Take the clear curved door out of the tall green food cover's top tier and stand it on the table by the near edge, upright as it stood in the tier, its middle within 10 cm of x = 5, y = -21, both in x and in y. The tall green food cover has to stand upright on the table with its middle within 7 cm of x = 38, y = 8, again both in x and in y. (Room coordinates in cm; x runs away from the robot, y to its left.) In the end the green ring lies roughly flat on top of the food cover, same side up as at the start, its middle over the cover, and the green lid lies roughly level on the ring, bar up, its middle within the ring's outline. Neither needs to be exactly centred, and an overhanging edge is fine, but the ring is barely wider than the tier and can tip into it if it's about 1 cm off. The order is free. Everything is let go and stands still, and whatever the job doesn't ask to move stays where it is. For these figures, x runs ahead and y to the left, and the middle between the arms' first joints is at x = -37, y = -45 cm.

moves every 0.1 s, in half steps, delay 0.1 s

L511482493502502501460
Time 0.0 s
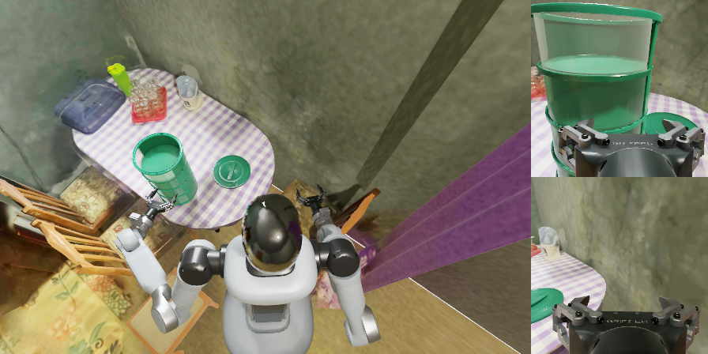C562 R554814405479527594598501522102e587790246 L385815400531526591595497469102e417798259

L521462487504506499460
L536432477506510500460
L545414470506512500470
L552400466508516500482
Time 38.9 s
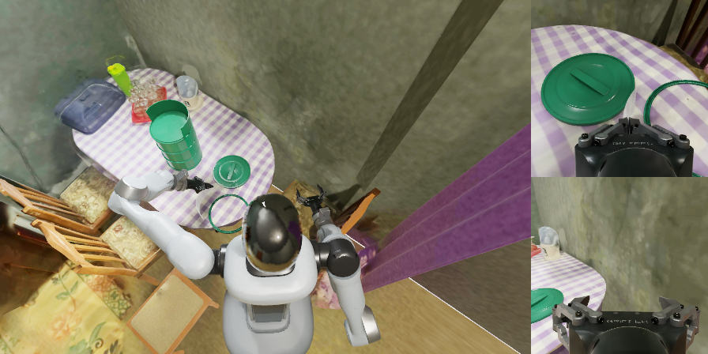C562 R554814405479527594598501522102e587790246 L432853421564572526538500407002e382724348

L501512502
L501506504
L499504502
L498504499500500500532
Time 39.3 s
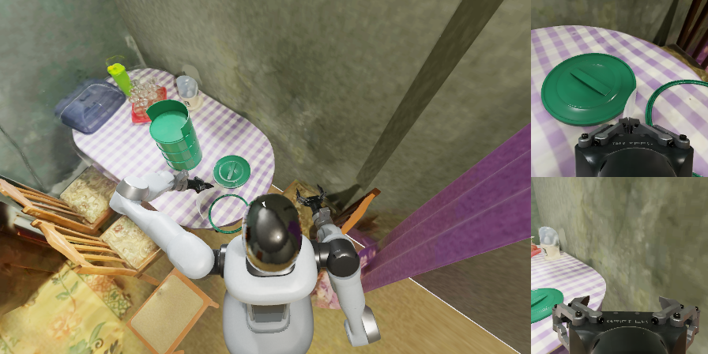C562 R554814405479527594598501522102e587790246 L432854422565571527538501407002e382726348

L499504498500500500532
L501502498500500500524
L499498502500500500507
L500500500
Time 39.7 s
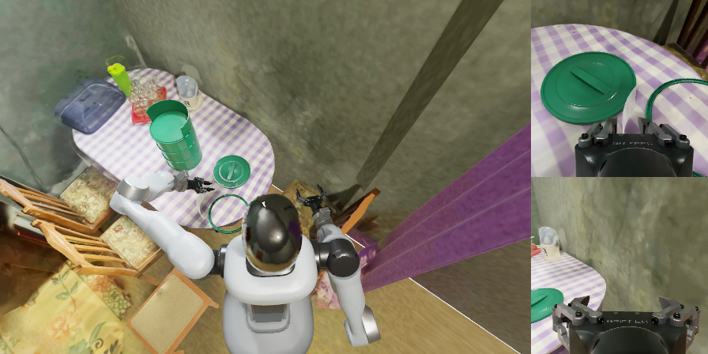C562 R554814405479527594598501522102e587790246 L432855422564572527538500407032e382726348

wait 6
L498488499
L494478498
L488454492
L482438484498498499500
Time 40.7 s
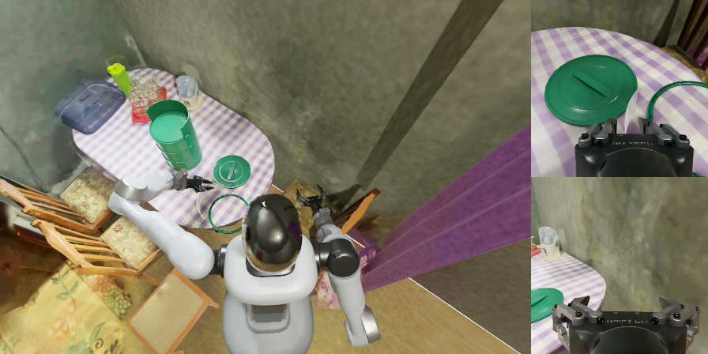C562 R554814405479527594598501522102e587790246 L431851422564572527538501407033e381724346

L502452488500482500500
L523478486500470500500e462484438
L542494471497468497500e464498439
L546492480499466496500
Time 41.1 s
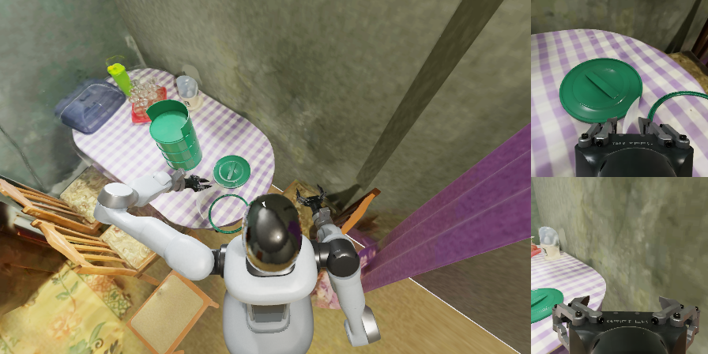C562 R554814405479527594598501522102e587790246 L430844421558573537553501415033e374718336

L551490484501464496500
L548492481499464498500
L549492475499466498500
L546492478501464498500e489518476
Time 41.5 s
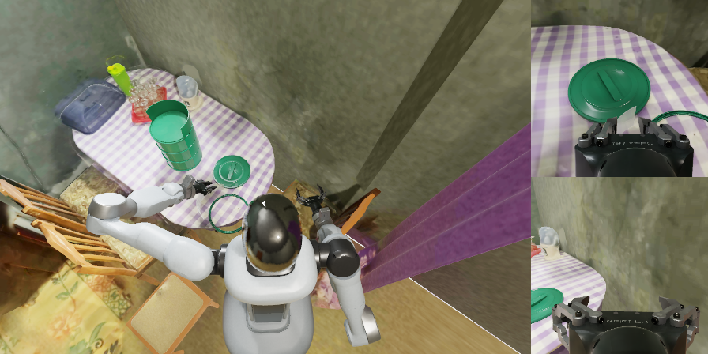C562 R554814405479527594598501522102e587790246 L436843419545572553575502434033e370719328

L543500469499464496500e491524483
L538506463499466496500
L530510461499470498500
L529510461499474498500
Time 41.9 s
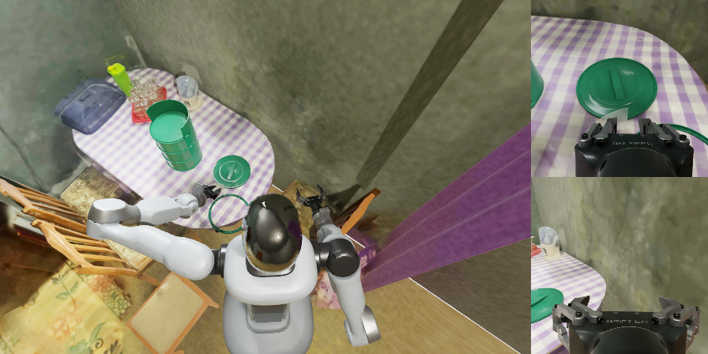C562 R554814405479527594598501522102e587790246 L441843415529571564590502457033e369722326

L517516449499470498500
L509522436499466498500
L504526426496468499500
L499524429498470499500e505544506
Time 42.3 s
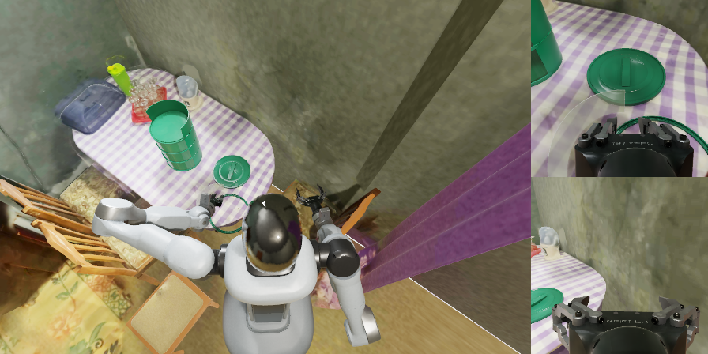C562 R554814405479527594598501522102e587790246 L441847405513571569598501480033e371727329

L494524431499470498500e505548504
L492528429499470498500
L494526431499470498500
L494526431499470498500
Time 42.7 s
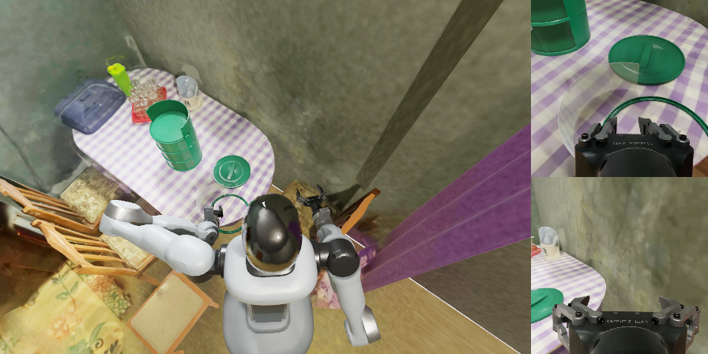C562 R554814405479527594598501522102e587790246 L438852392496571570600501504033e372736332

L498514460498484499500e503542490
L498514464498486499500e498542479
L488512463502480501500
L497518455498482499500
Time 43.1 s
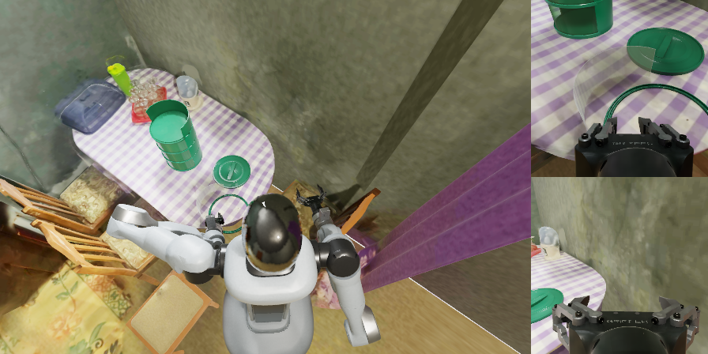C562 R554814405479527594598501522102e587790246 L436856383486571569598501520033e374745332

L499508475499490498500e498530479
L499504481501492498500e491528466
L492506479500490500500
L498508480500492500500
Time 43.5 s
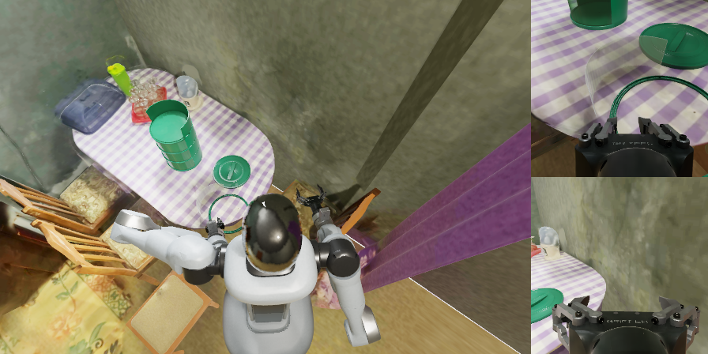C562 R554814405479527594598501522102e587790246 L435858377480571567596501528033e375751329

L498506485500492500500e497526474
L496506484500492500500e494526465
L492506485500492500500
L493506488500494500500
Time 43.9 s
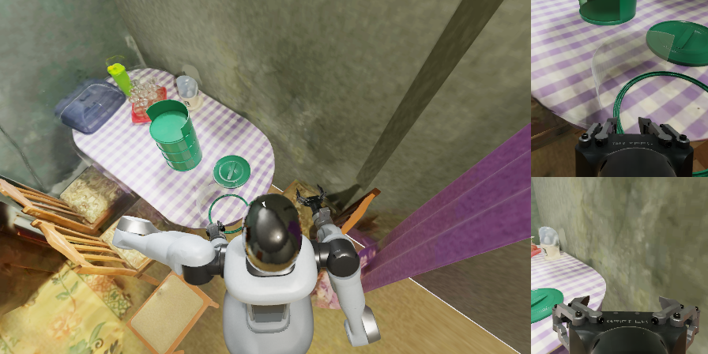C562 R554814405479527594598501522102e587790246 L434859374476571566594500533033e375756325

L497504489500494500500e497518474
L498502493e495516474
L495500496
hold
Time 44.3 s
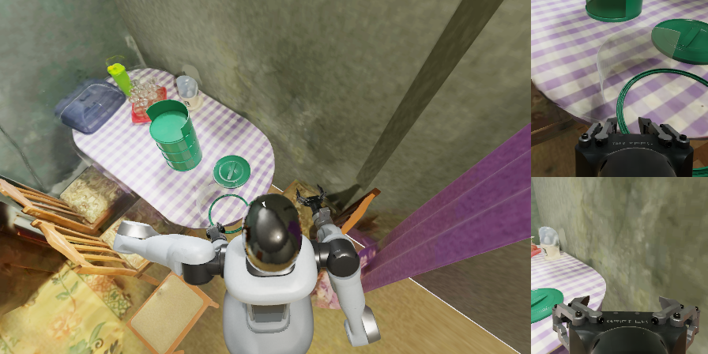C562 R554814405479527594598501522102e587790246 L434860372475572565593500536033e375759322

hold
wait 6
L493516508500492500500
L487534517500484500500
L483542522500480500500e520546489
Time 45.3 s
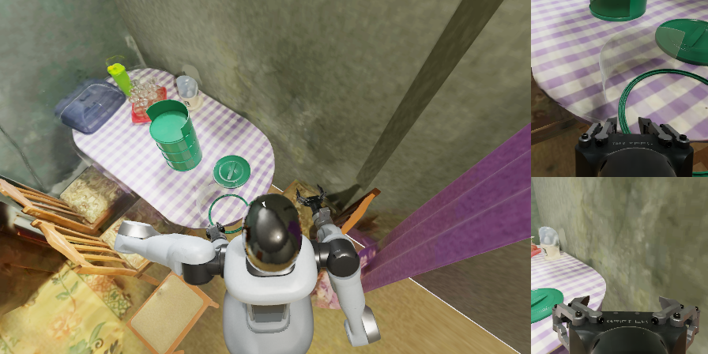C562 R554814405479527594598501522102e587790246 L433862373472572564592500540033e376761322

L480544523499478502500e520550477
L483536516499486502500
L490524514
L493514504
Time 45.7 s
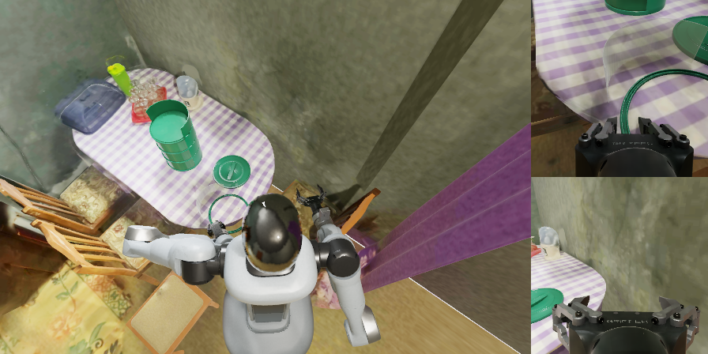C562 R554814405479527594598501522102e587790246 L430869377465572560587501550033e379768320

L499506504e501510484
L500506500500498500467e499510483
L497504497500498500467
L497504497500500500479
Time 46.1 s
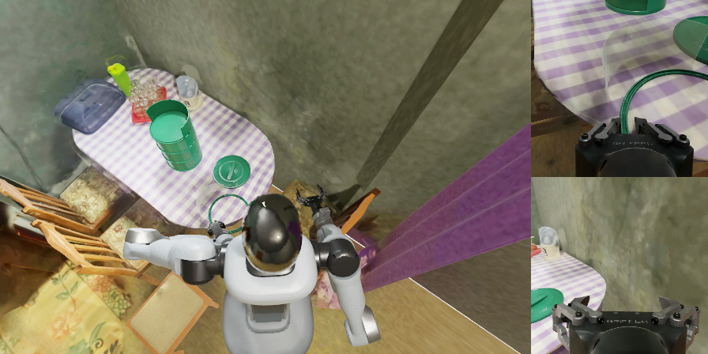C562 R554814405479527594598501522102e587790246 L430870378465571561586500550016e379769319

L497504497500500500490
L497504497498500499490
L497504497500500500490
L499488498
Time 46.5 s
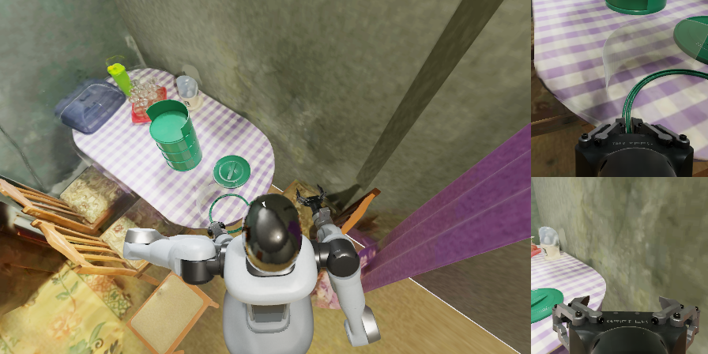C562 R554814405479527594598501522102e587790246 L430870378465571561586500550010e379769318

L499474496
L509448498
L515430500e485492466
L516434503e487498461
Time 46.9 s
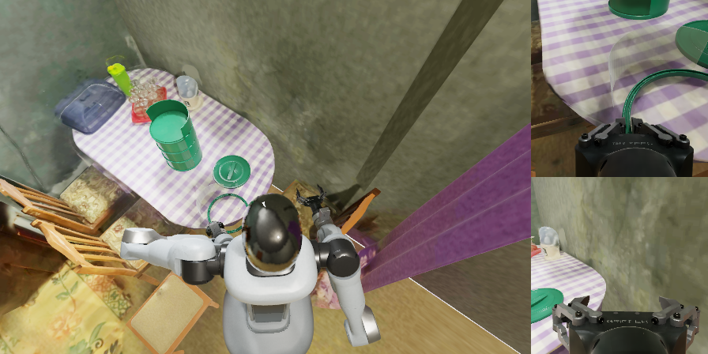C562 R554814405479527594598501522102e587790246 L429864376464571560586502551010e377767317

L513448498
L510468501
L509486505
L505494506
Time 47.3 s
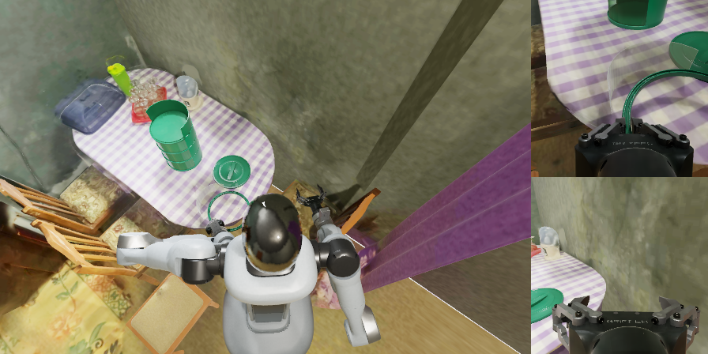C562 R554814405479527594598501522102e587790246 L431856375464572560586501551010e375766313

L503494505
L503494505
L503494505
L503496505
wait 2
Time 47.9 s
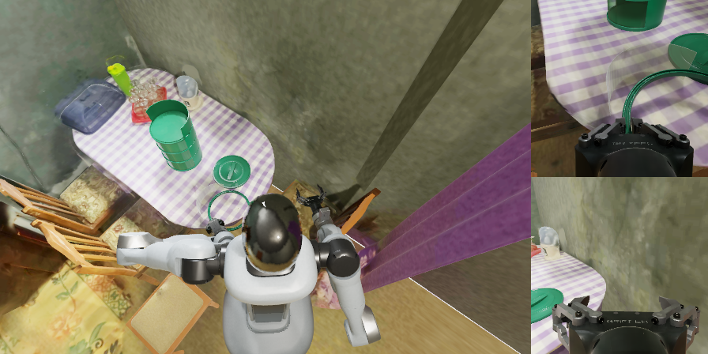C562 R554814405479527594598501522102e587790246 L431855376464571560586500551010e375766313

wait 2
L500496500
L499492502500502500490
L495466509499510502490
L492442514498516499490
L490418533501516498490e466436467
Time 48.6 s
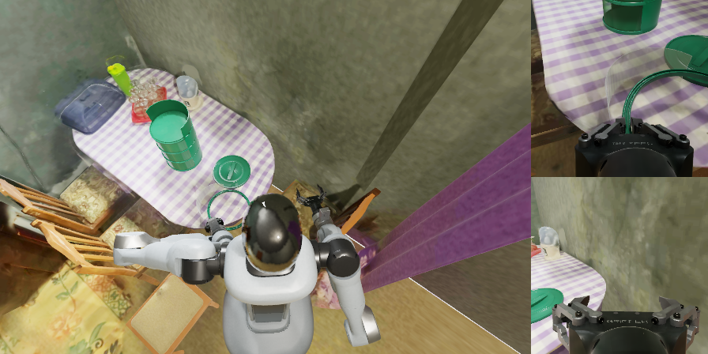C562 R554814405479527594598501522102e587790246 L430851377467572562589501546010e373761312

L487406550502514499490e470436468
L487406565502508499490
L483408576
L482408582502502499490
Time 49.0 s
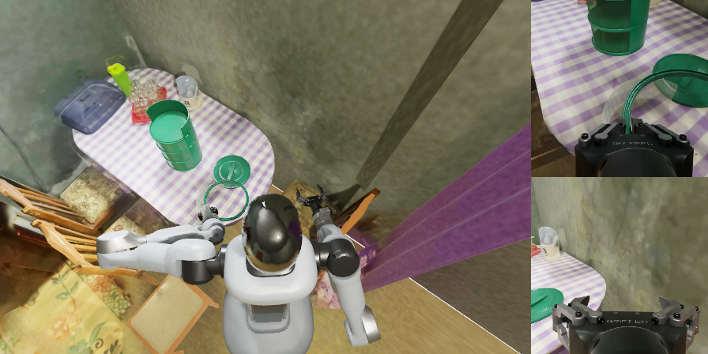C562 R554814405479527594598501522102e587790246 L427833388473572564592501539010e367749307

L479408584502504501490
L477408583
L475410584504502501490
L471410583
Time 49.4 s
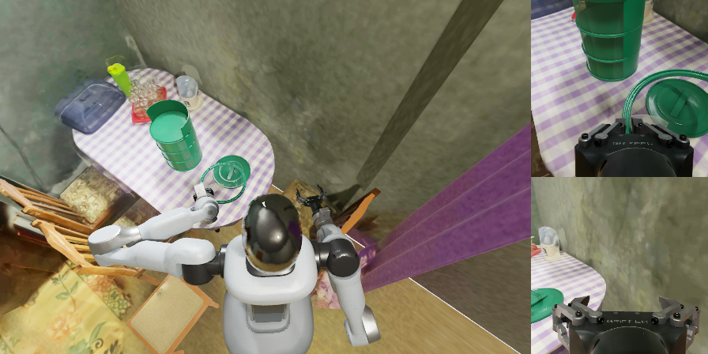C562 R554814405479527594598501522102e587790246 L424815404475572564593501536010e366742309

L467410582502500499490
L462410578502500499490
L458410577502500501490e502500513
L453412574502500501490e504502516
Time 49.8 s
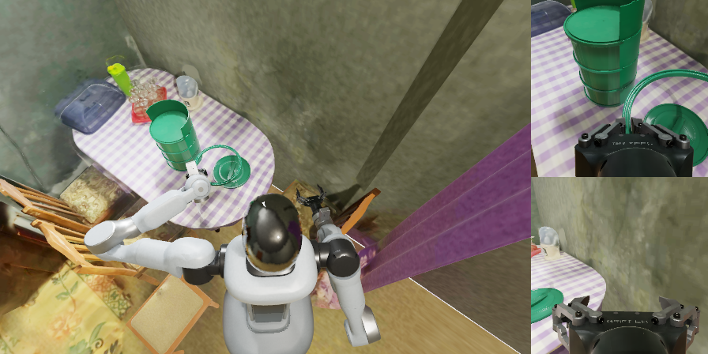C562 R554814405479527594598501522102e587790246 L418797419476572565594501533010e366740311

L449412572502500499490
L450420562
L452430555500500500490
L451440552
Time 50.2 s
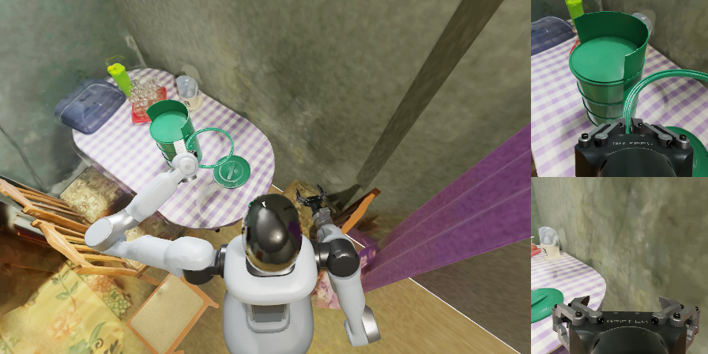C562 R554814405479527594598501522102e587790246 L410780433478572566595501531010e367739315

L445442552502500499490
L446456548e499478510
L445466544e500476513
L441480543498500499490
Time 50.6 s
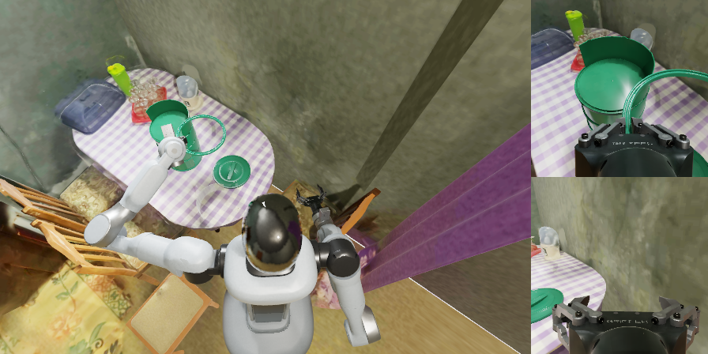C562 R554814405479527594598501522102e587790246 L400769443479571567595500530010e367736318

L441484545
L437488544
L431494542499498502490
L428504539
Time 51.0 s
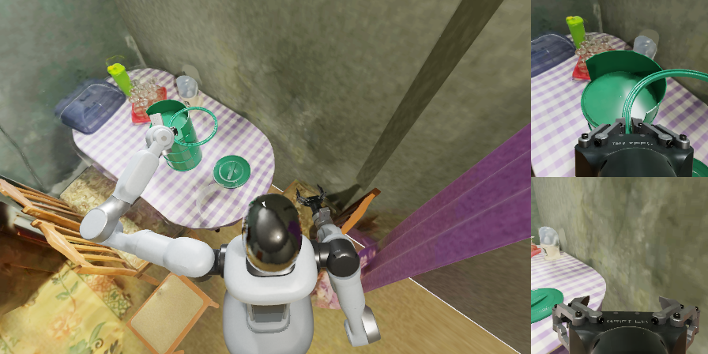C562 R554814405479527594598501522102e587790246 L390765452481571568596500528010e367728320

L428508537498498501490
L430510539498500499490e507444511
L428510539
L424512538
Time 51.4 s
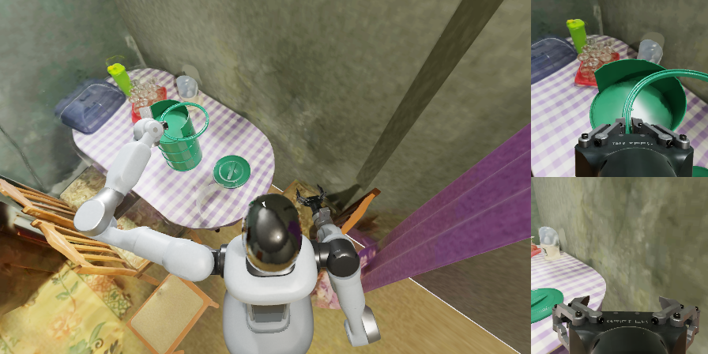C562 R554814405479527594598501522102e587790246 L378766461482571568597500526010e368717321

L430512537499500502490
L430512537
L431510534
L452506521
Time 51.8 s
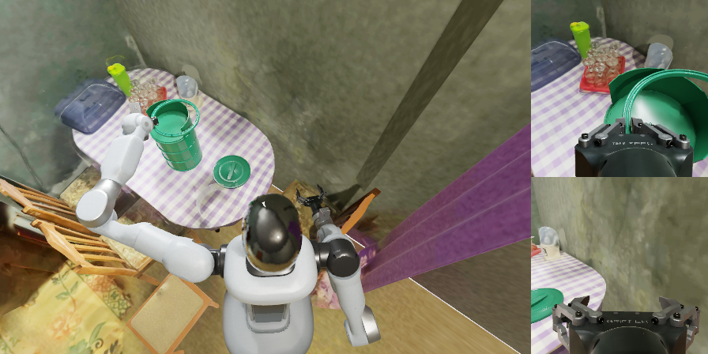C562 R554814405479527594598501522102e587790246 L366769469482571568597501525010e370712326

L459504517
L465506519e513476519
L466506517500500500490e515474519
L465502512
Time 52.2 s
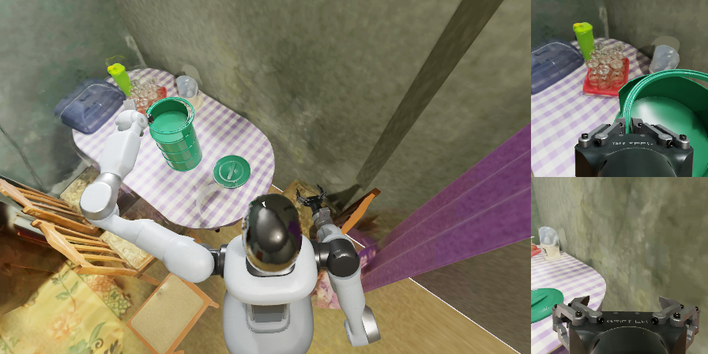C562 R554814405479527594598501522102e587790246 L360770473483572568597500525010e373709330

L467502511
L478504510
L481504507e512480514
L481504507e514474515
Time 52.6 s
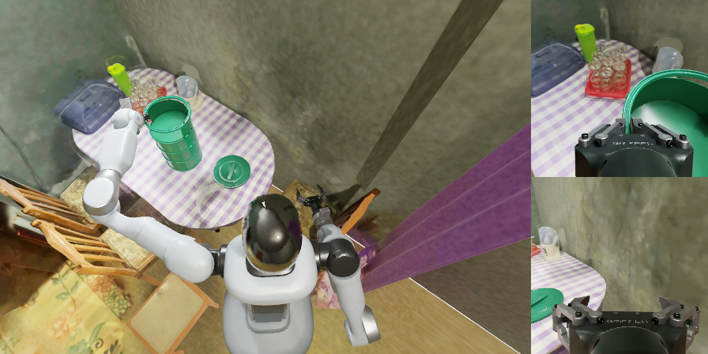C562 R554814405479527594598501522102e587790246 L356771475483571568597500525010e374707333

L479500508
L479500506
L486500504
L492502500
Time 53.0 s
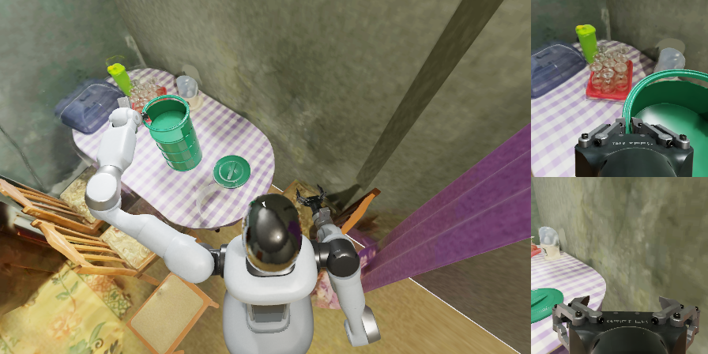C562 R554814405479527594598501522102e587790246 L354771477482571568597500525010e376704335

L496502499
L496502499
L496502499
L496502499
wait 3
L498508499
L498514499
L499518498
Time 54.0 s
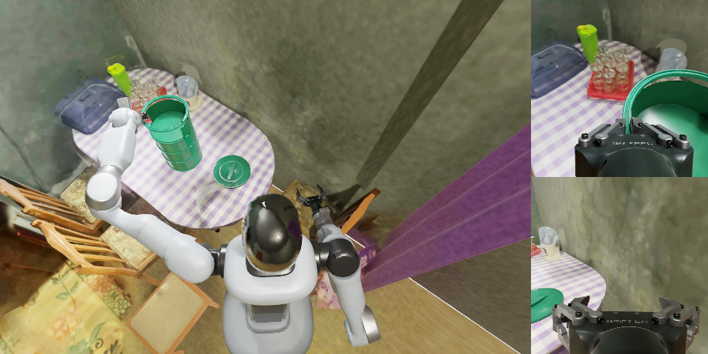C562 R554814405479527594598501522102e587790246 L353772477482571568597501525010e376704335

L501516498e507486504
L502516499e509482505
L502512499
L504512499
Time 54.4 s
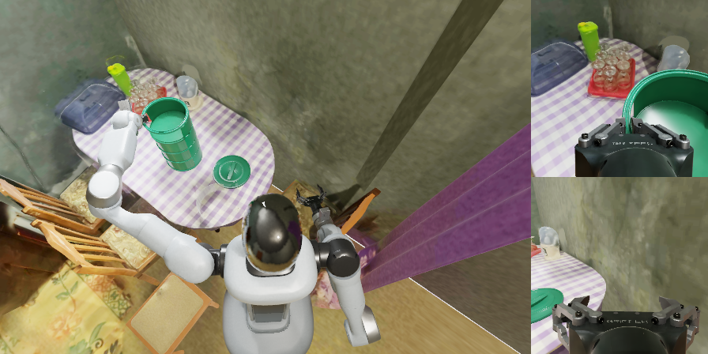C562 R554814405479527594598501522102e587790246 L352775476481571568597501526010e377702336

L506508500
L504506499
L502504499498502499522
L502502499498502499522
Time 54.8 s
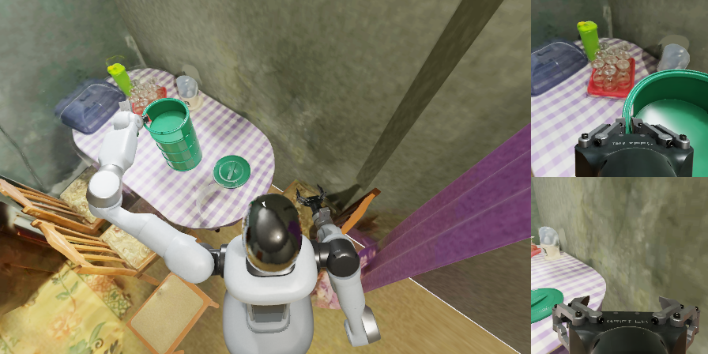C562 R554814405479527594598501522102e587790246 L353776477482571568597501525012e377703336

L500500500500500500518
L502502501500500500505
hold
hold
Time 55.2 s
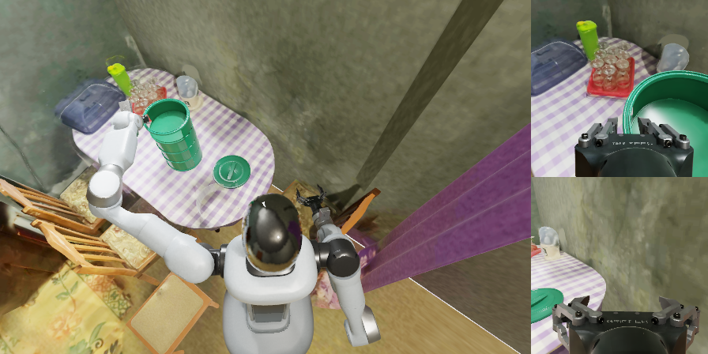C562 R554814405479527594598501522102e587790246 L352776476482572567597501525031e377702336

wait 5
L501496498
L501490498
L503466489500500500513
L508448480502500501513
L528458469502500501508e489472459
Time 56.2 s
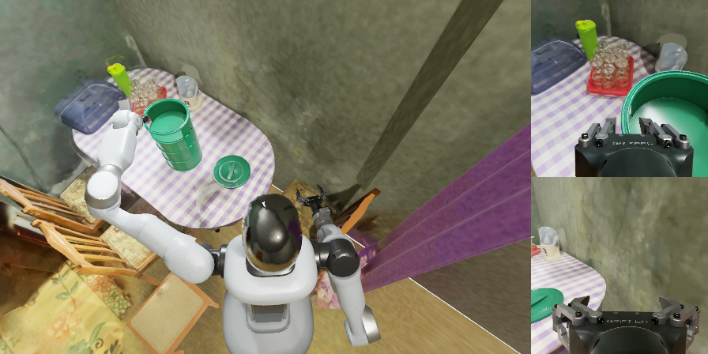C562 R554814405479527594598501522102e587790246 L354772475482572567597501525038e377701334

L550484459e486476456
L559496455
L561500456
L563500456
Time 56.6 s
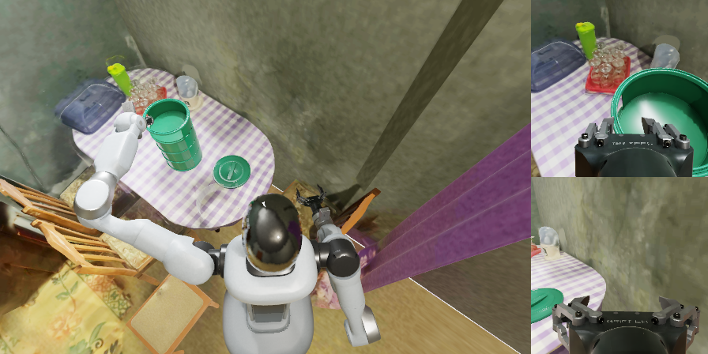C562 R554814405479527594598501522102e587790246 L362768467482572567597501526043e374698325

L563502456
L563508458e493492469
L566512461500504500500e495490474
L562514462
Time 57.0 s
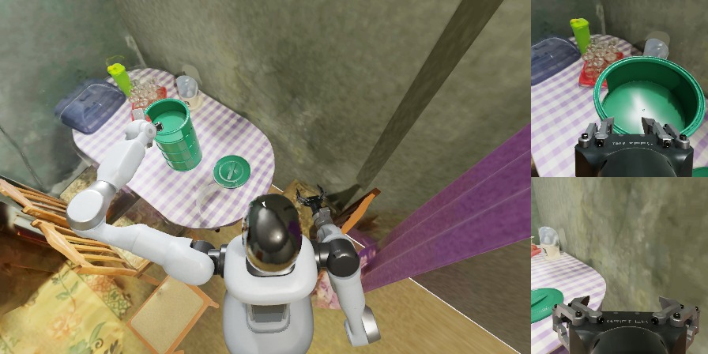C562 R554814405479527594598501522102e587790246 L375768458482572568597500525043e371698318

L562524467498506499500
L562532473496508499500
L556536473496508499500
L554542479498508499500
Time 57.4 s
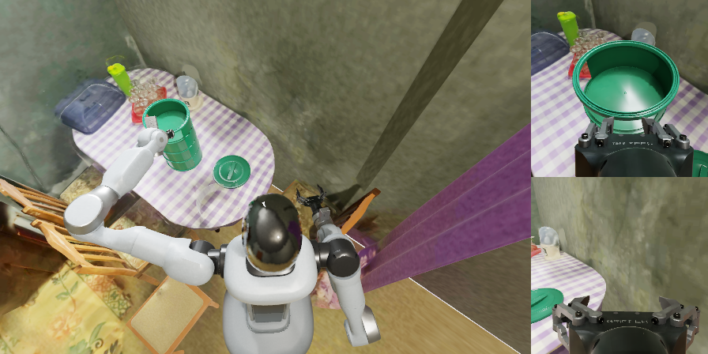C562 R554814405479527594598501522102e587790246 L387773452486573567598500520043e370699316

L551550484498510499500
L548554485496510501500
L547552491496510501500e510490522
L548554494496512499500
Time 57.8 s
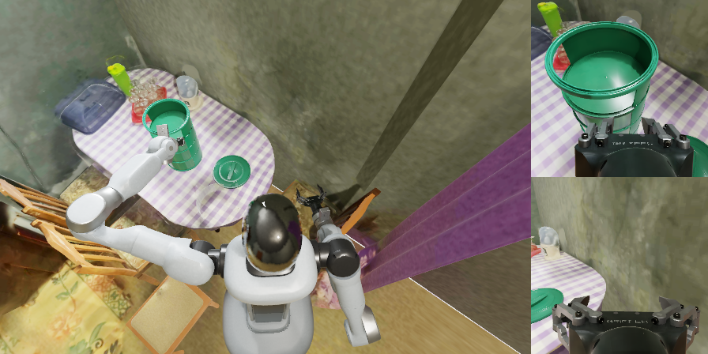C562 R554814405479527594598501522102e587790246 L398783449491574567599500514043e370700317

L544556492496510501500
L542558492496510501500
L545556495496510501500
L541556496496510501500
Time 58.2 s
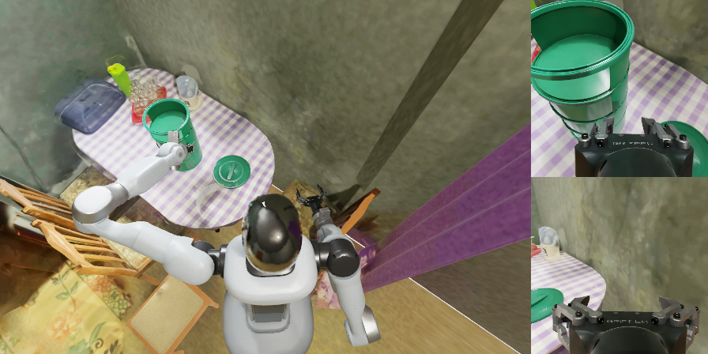C562 R554814405479527594598501522102e587790246 L408794448496576565600500506043e373699323

L545554497498510499500e507516531
L542554498498510499500e507520531
L545554497496510499500
L542552500498508501500
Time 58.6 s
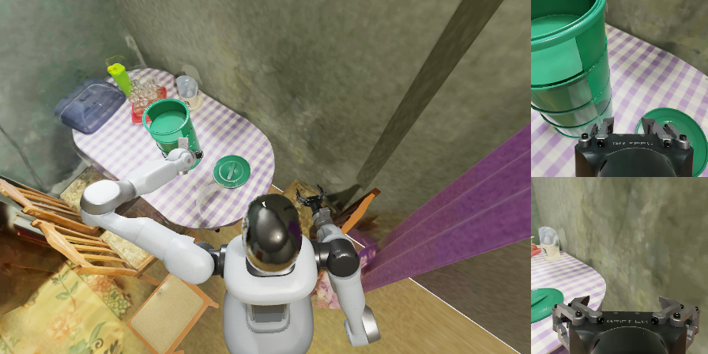C562 R554814405479527594598501522102e587790246 L418806446501578563600500498043e375701330

L537554503498508501500
L537554501498510501500
L534554504499508502500e512528535
L537556503498508499500e512534535
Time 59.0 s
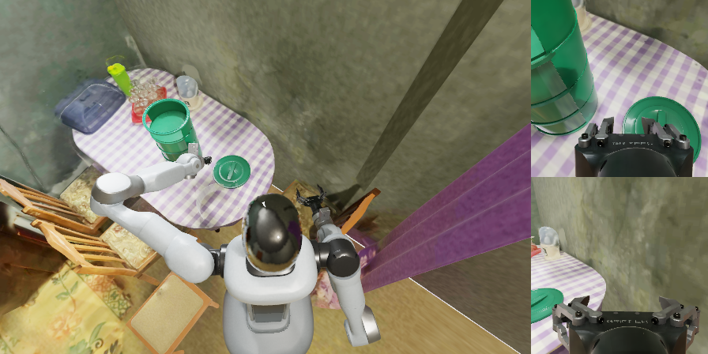C562 R554814405479527594598501522102e587790246 L427818446505579561600500491043e379703339

L535556502498508499500
L536552507499508502500
L536556507498508501500
L536556507498508501500
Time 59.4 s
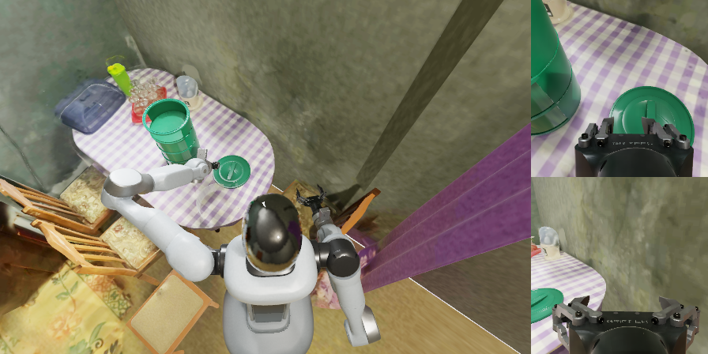C562 R554814405479527594598501522102e587790246 L436830445509581559599500485043e383709347

L531554507499506502500e518540530
L534554506500508500500e517544528
L530552505498506499500
L517530507
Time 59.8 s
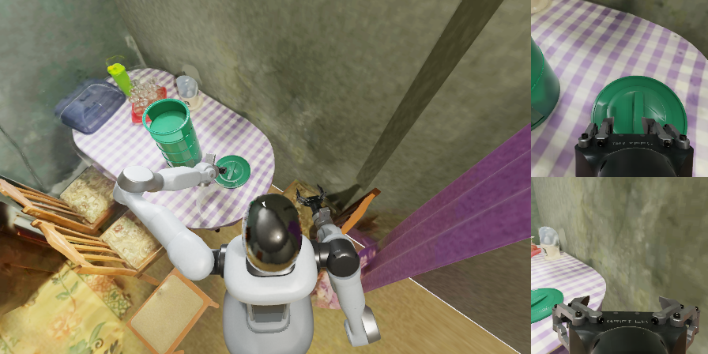C562 R554814405479527594598501522102e587790246 L444843445513582556598500478043e388716354

L514522508500502500500
L514524508499504502500
L515526505
L510518507e507520506
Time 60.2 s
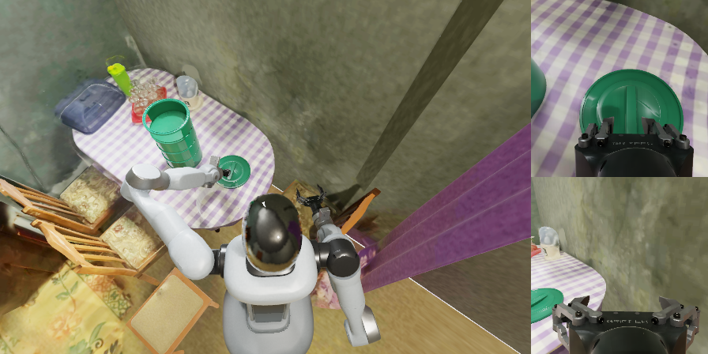C562 R554814405479527594598501522102e587790246 L448849445514583555597500476043e391720358

L507514506502502501500e501518502
L505510506
L503510505
L507510506500502500500
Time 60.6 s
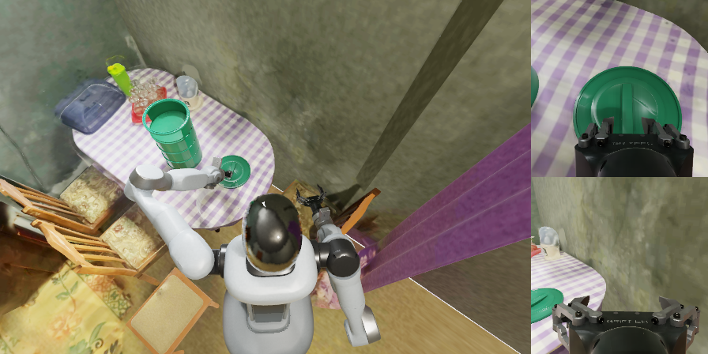C562 R554814405479527594598501522102e587790246 L450852445514583555597500474043e393723359

L504510507
L502508507
L501504504
L498498506
